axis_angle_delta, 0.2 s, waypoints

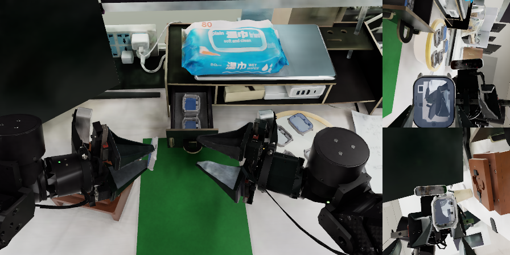R 338 -13 176, 40 91 -10, -24 0 -97, 48. L 341 78 164, 37 -88 -31, 14 -27 95, 36. Camera 72 19 604, 59 -3 -80, -5 -100 0

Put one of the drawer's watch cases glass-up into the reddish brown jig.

right rotation: -0.60 -0.64 0.48 0.3; gripper: 4.9
left position: 1.2 4.9 -3.0; rotation: 0.93 -0.23 -0.29 17.2; gripper: 2.5
